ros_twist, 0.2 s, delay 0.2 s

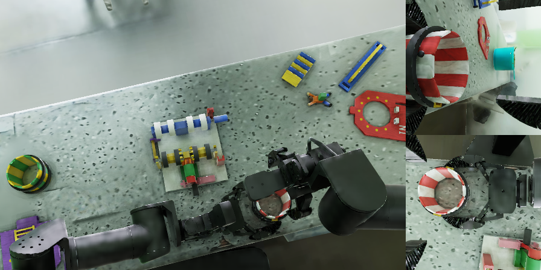R 276 -225 115, 0 9 -100, 99 15 1, 105. L 257 -221 18, 14 -96 -25, -99 -14 0, 96. Camera 148 -13 1018, 31 -5 -95, -17 -99 0

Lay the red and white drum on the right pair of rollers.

right_twist: {linear: {x: 0.081, y: -0.063, z: 0.065}, angular: {x: 0.36, y: -0.01, z: -0.22}}
right_gripper: {position: 0.105}
left_twist: {linear: {x: 0.000, y: 0.005, z: 0.076}, angular: {x: 0.01, y: 0.01, z: 0.00}}
left_gripper: {position: 0.055}
